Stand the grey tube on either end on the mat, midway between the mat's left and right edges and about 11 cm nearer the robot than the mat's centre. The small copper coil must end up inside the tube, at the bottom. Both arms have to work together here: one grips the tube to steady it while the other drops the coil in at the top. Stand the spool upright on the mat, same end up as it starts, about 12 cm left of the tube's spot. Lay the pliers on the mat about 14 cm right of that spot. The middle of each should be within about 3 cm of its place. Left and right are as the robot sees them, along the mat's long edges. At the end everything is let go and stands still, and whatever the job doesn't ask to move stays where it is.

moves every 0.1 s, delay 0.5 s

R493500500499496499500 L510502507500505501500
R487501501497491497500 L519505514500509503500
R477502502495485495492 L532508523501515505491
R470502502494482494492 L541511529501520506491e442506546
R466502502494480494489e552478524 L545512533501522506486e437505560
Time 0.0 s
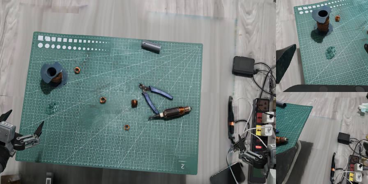C579 R586778276487558581598497519102e582723127 L421782287528560575594498467102e415739142

R465503502494480494493e555476531 L545513532500521507491
R464506502494479493490 L544513532501521507489
R462506502494479494492 L545512533501522507492
R463506502494481494489 L542512532500520506489e470499581
R464507503494482494493e548477559 L540511531501519506493e480498580
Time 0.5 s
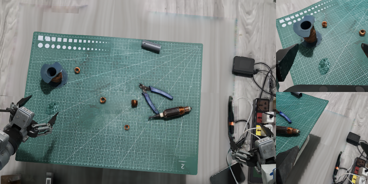C579 R576779277474565572591492540094e595719133 L435786297541562567583505445093e398742157

R466507503495483495491e544471563 L538511530501519506490
R470508501496485495494 L537511529500519506493
R474509501496487496492 L537510532501518507490
R474509502496488496494e524458575 L539510533501519506493
R475510503496488496492e517443588 L542510533501520506490
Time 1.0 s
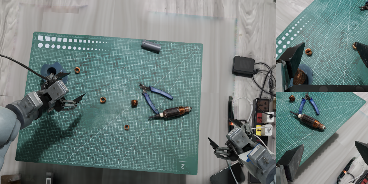C579 R557782277460575552570489570080e620710155 L457791313555567550556515418077e378744194

R475512501496488495494 L541512535501520507493
R474514502497488495491 L543512535501520507489
R470515501496487495493 L541512536501520507492
R465517502496486495489e470474589 L538511534500519507489
R460518505496486495492 L536512533500518507493
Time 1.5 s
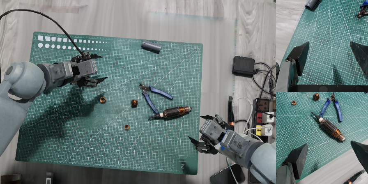C579 R541785278454581535550491586068e634693191 L477797328562573529522520404064e383747229

R456523505496486495486 L527510527500513506493
R452525507497486496490 L518508520500509504500
R450528506496487496485 L506505511500504502500
R450530507497489496490 L501503505e501490509
R461524506498492498490 L498502501e496490506
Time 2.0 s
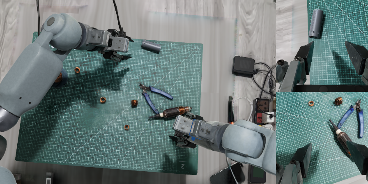C579 R525792278455587519528494596055e626673236 L499803344560580507482522404049e403746261

R472518505499495499494e463507528 L498501501
R487509504e478500515
R497504503
R502501503
hold
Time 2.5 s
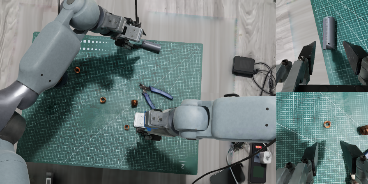C579 R501805279459591503506499600036e601676270 L506805350557582501470521407044e415741273

hold
hold
hold
hold
R494511501 L507508500500501500500
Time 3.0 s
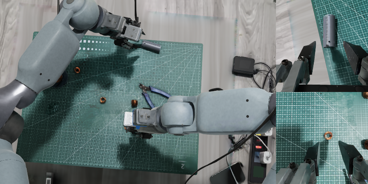C579 R495809280459591501502500600031e593678276 L505805351556583501470521407044e414740274

R489522500 L514518498
R489523498 L517524497
R491518499 L514526497
R494512500e488506507 L510520499
R496508499e490502505 L506515499
R499504500499500499469 L503510500
R500501500499500500469 L501508499e502497503
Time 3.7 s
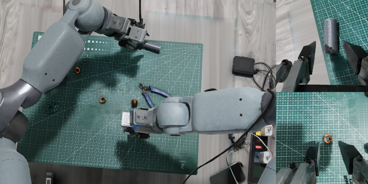C579 R493814280459591501503500600031e590681278 L510809350557582501470522407044e417741275

R499500499500500500480 L500505499500500501460e500496503
R500500499500500500484 L498502500500501501460
R500500498500500500484 L498500501500500500468
R499500497500500500484 L499500500500500500475
L499500500500500500475
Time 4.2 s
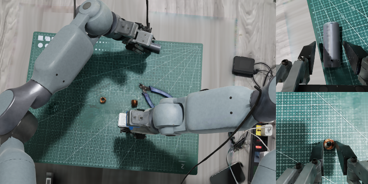C579 R491818280460591501503500600019e586684280 L515816350557582500470521407044e422743275

L499501500500500500475
R500488500
R500476500
R499470501 L499488500
R499472500 L500476500
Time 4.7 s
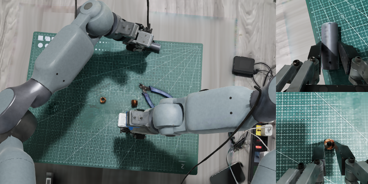C579 R491818280460591501503500600017e586684280 L515817350556583500469521407026e422742276

R499484500 L502469501
R499494500e493488501 L503470501
Re493491502 L502482501
L502492501
hold
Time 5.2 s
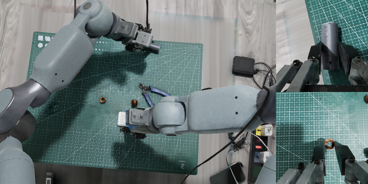C579 R491810280460592501503500600017e588679279 L514815350556583500470520407026e421741276

hold
hold
L497499493503503502490
L494499488507506503490
L491500479512510505490
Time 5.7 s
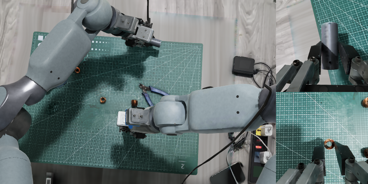C579 R491807280459591501503500600017e587675278 L514806350556583501469521407026e418739276

L489500472516514507490
R509497494e503491496 L489498468517515507490
R517493488e511486491 L491496467517515506490
R531488478 L491497467517515506490
R539483471 L491497467517516507490
R541482467 L490498467516516507490
R540482466 L490497467516515506490
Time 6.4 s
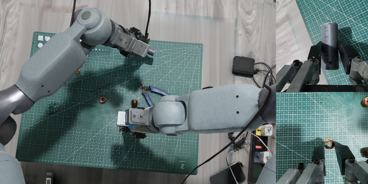C579 R491807280459591502503500600017e588674277 L508806342548587509454534418026e408738272

R530486473 L489498466516515506490
R521490480 L490498465517515507490
R510495490 L490498465516515507490
R503498496 L491498464515515506490
L490498466516515506490
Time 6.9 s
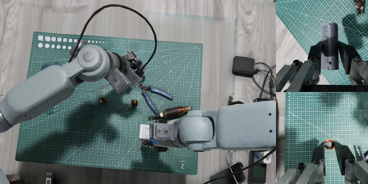C579 R509800269460592502503499600017e600665267 L501805329540588525431547446026e394735263

L490499465516515507490e480495476
L490499465515515507490e481495475
L490500465514514506490
L489500467514513506490
L490501467513513506490
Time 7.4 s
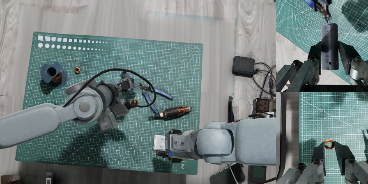C579 R516797263460592502503499600017e608660258 L494803315537583542414548481026e381731254

L490501469513513506490
L490501471512512506490
L490501471511511505490
L490500472512511505490
R489500505500498500490 L488502472512511506490
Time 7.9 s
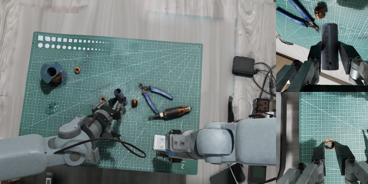C579 R516797262460592502503500600017e608660258 L488802301538573556408536516026e372726242

R478499510500496500490 L489502472512511506490
R463499519500492500490 L488507471512512506490
R453499525500490500490 L487513470513512506490
R448498530501490500490 L489525480507507505490
R449498530501491500490 L494534490501502503490
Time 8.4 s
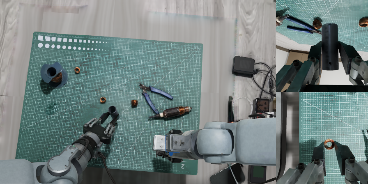C579 R515796263459591501503500600017e606661260 L483801289543562565411518542026e366720233

R461499524501493500490 L499519498e503512496
R472500519501496500490 L498508498e500504494
R487501510
R496501504
hold
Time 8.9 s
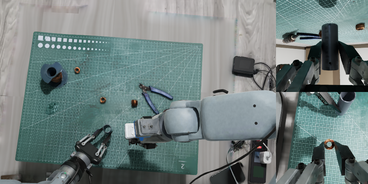C579 R494795271460591494488501599017e590662273 L478806278550553569419500558026e363717227

hold
hold
hold
hold
hold
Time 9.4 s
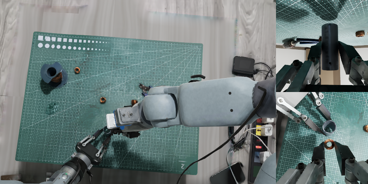C579 R485795277460591493482500598017e580663278 L478809277549553569419500559026e364720227

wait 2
L500502500
L500504500
L501504500
L502504500
L501504500
L501504500
L501504499
L502504499
L501504499
L500506499
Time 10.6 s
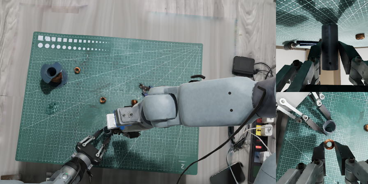C579 R485795277460591493482500598017e580663278 L477811277549554569419499559026e365721227

L500500500
L500500500500500500490
hold
hold
hold
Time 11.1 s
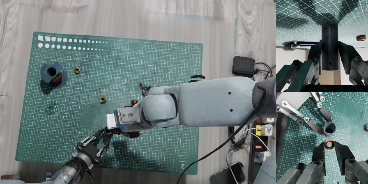C579 R485795277460591493482500598017e580663278 L478812278550553569419499559026e365722227

hold
R491503500
R482507501
R479508500
R482509501
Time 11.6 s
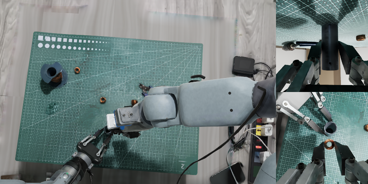C579 R485795277460591493482500598017e580663278 L478812278550552569419499559026e365722227

R489508501e496515506
R494507501e501514503
R498505501
R499503501
R499501501500500500514
R499500501500500500514
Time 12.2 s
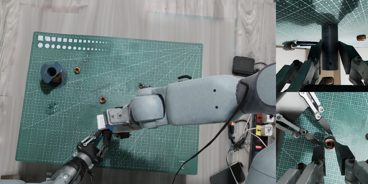C579 R478799276460592493482500598017e574667282 L478812278550552569419500559026e365722227

R500500500500499500512
hold
hold
hold
hold
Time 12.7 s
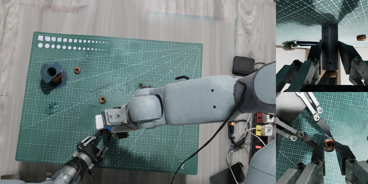C579 R477801277460591493482500598022e574671283 L478812278550552569419500559026e365722227

R500491500
R500483500
R499480500
R500482499
R500489499
R500495500
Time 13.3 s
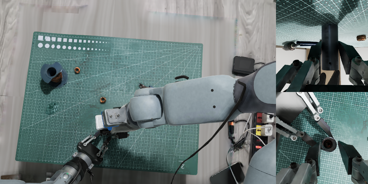C579 R477801277460592492482500598030e574670282 L478812278550552569419500559026e365722227

hold
hold
hold
R507502504500505501500 L500500500500500500523
R513505508500509501500 L500500500500500500523
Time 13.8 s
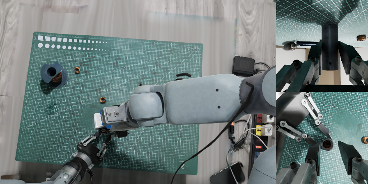C579 R476794277460591493482500598030e576666280 L478812278550552569419500559026e365722227

R524510514500515501510 L500500500500500500520
R530512518500519502510 L501498502500500500506
R535514519500520502513 L501498502
R534515518500520502509e528509487 L501497502
R533515519500521503512e526510486 L501498501
R534514520501521502508
R535515519500521502512 L493492492
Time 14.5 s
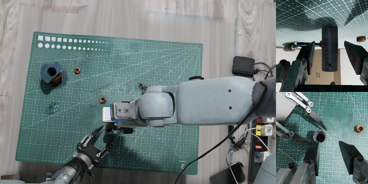C579 R483795283458591500498499600035e583668278 L478813277550553569419499559047e365722227

R533514519500520503508 L485486482
R534514520500520502512 L476488479494496495500
R534514521500520502508 L472490483488492489500
R525511516501515502508 L471494491486490488500
R519509511500511501500 L474498496486490488500
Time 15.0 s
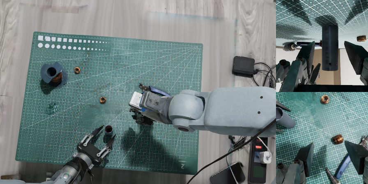C579 R500802295457589518535498594052e599674271 L478812277550553569419499559047e365721227

R509505505500505500500 L480498500489492489500
R504502503 L481498503491493491500
Re503504498 L484500502492494493500
Re503504498 L486500502494495494500
L489500501495496495500
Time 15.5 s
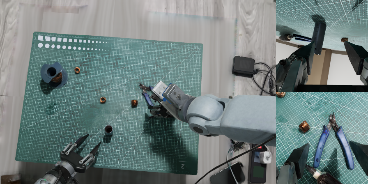C579 R514808304461587531563500578066e608680265 L466807270550556566415521548047e359706220

L489501501495496496500
L491500501496497496505
L491500502496497497505
L490500502496497497500
L492499501496497496500
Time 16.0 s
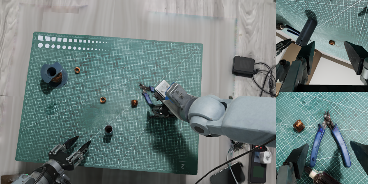C579 R516808305462587532565500576068e610682263 L458807270552558563415541533047e358696217

L490501500495496496500
L489501500494496495500
L486501501493495494500
L484500502492494493500
L481500503490492491500
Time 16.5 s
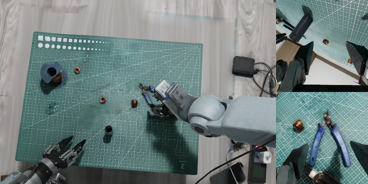C579 R516808305462587532565500576068e610682264 L454806270553559561417550524052e357691215

L478500505487491489500
L477500507486491488500
L478500510487490488500
L480500511487490488505
L481500511487490488505
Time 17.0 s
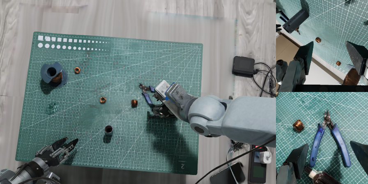C579 R516808305462587532565500576068e610682263 L448806270555560558423563509052e357686212

L482500514487490488505e501495503
L483500514486490488500e501497504
L484501514486490488500
L484501514486490488500
L486500517487490487500
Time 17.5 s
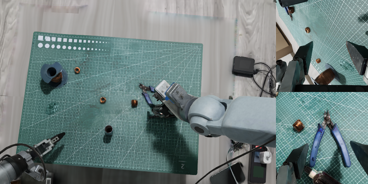C579 R516808305462587532565500576068e610682263 L439806273560560553441578478054e358680209

L487500518487490488500
L487501518486490488500
L488500519486490488500
L489501520487491488505
L491500520487491488505
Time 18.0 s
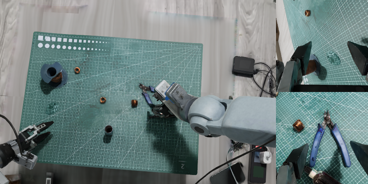C579 R516808305462587532565500576068e610682263 L432805279565558550469580448057e358680210

L491501520487491488500
L491500520488491489500
L491500520488491490500
L493500519488492489500
L494500519489492489500
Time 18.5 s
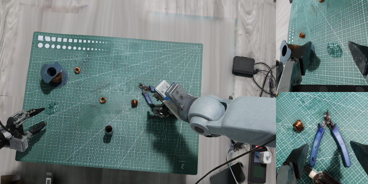C579 R516808305462587532565500576068e610682263 L427804288570554548499567426060e357684212

L494501519490492490500
L494500519490492490500
L495500518489493490500
L495500519489493491505
L495500520489492491505
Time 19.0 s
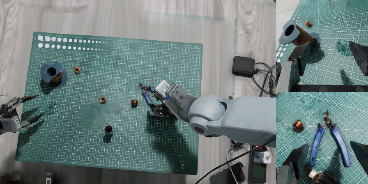C579 R516808305462587532565500576068e610682263 L424804298573549548525546415062e357690214

L496499520489492490500
L496500520489492490500
L496500517491494492500
L497500513494495494500
L497501507497497497500e501508498
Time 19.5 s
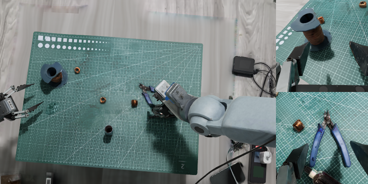C579 R516808305462587532565500576068e610682263 L421804308575544549545521413064e358697218

Le500505497
L499502498
L500501498
L501501498
L501501498
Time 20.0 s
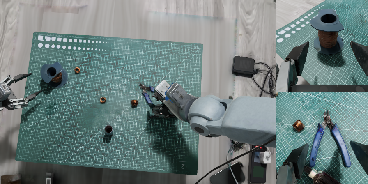C579 R516808305462587532565500576068e610682263 L420803316575540552556501417066e359701220

hold
hold
hold
R496507504 L511506506
R491515509 L522512512
R490518510500499500500 L531512518
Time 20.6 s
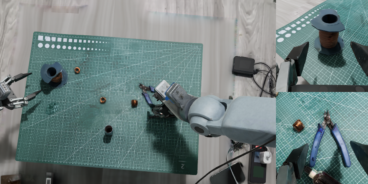C579 R516808305462587532565500576068e609682264 L420803316575540552557500418066e359703220

R492517509 L529512520
R494513506 L521508516
R495510504 L513505512
R496506503 L505503509
R496504502 L504501506
R497502502500500501460 L501500504501500500460
R498501501500500501460 L501499503501500500460e501505497
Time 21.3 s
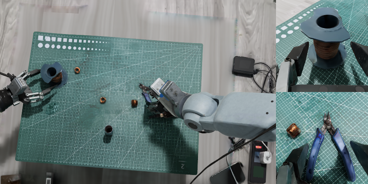C579 R512815308462587532564500577068e605687268 L431810322576541551556499417066e361710224

R499500500500500500460 L500498503500500500460e500504497
R500501499500500500460 L501499502500500499460
R500500499500500500460 L501499502500500499460
R499500499500499500460 L501499501500499500460
R497488504 L501488501
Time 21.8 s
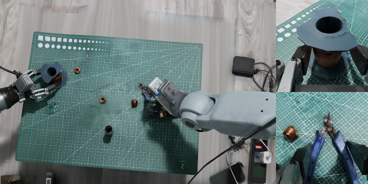C579 R511818310462587532564500577049e603689270 L434811324576541551556500417051e362714226

R495476509 L500477500
R493469514 L500471503
R494471513 L502471504
R496483508 L503482503
R497492504 L502491503
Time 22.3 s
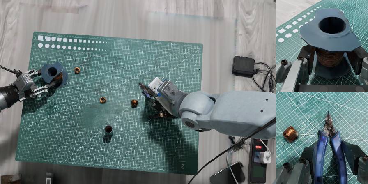C579 R511817310462587532564500577041e603688270 L434811324575541551556500417045e362714225

L501497503
L500497503
L500497503
L500498503
L500498502
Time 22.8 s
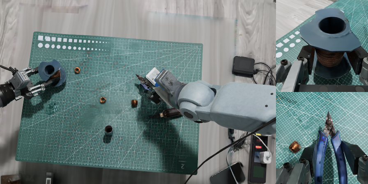C579 R509807314462587532564500577041e604682269 L434802324575541551556500417045e360707222

hold
hold
hold
hold
R500494489500499500490 L504501488500505500490
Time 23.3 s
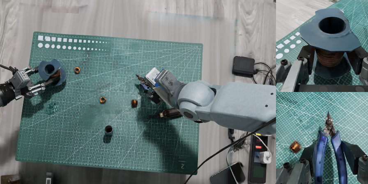C579 R508807314462587532564500577041e604682269 L434801325575541551556500417045e360707222

R500489478500497500490 L508501475500510500490
R500485460500494500490 L512502458500515500490
R500483448499493500490 L514503446500519500490
R498491439499492500490 L517505440499522500490
R497500438500491500490 L517504440499522500490
R498517439499492500490 L517503441500521500490
R498529444499493500490e504527500 L518502441500521500490
